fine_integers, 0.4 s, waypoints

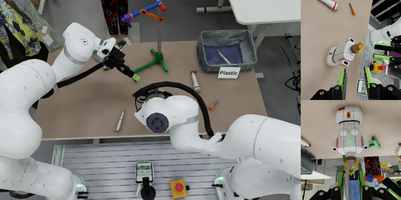R 349 -40 204, 69 -2 -72, 4 100 1, 28. L 420 44 218, -29 -74 -60, -69 -27 67, 35. Camera -140 -8 1093, 45 -1 -89, -4 -100 -1
34880,-4002,20385,525,23789,-121,2835,42032,4447,21772,19709,-10178,1133,3465

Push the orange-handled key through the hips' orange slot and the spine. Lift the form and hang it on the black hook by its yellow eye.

35066,-7510,20699,5993,22905,1619,2841,42038,4452,21787,19705,-10176,1133,3437
